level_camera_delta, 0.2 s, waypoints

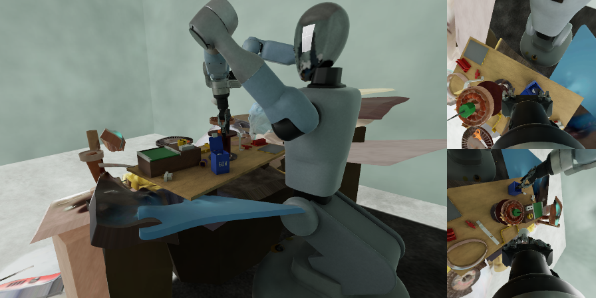R -15 103 1369, -57 80 -20, -72 -60 -34, 22. L 11 266 1096, 11 99 13, -21 15 -97, 70. Camera 1052, 0 29 96, 100 1 0

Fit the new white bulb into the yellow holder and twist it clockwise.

R514495505490503507478 L513475523511498493499
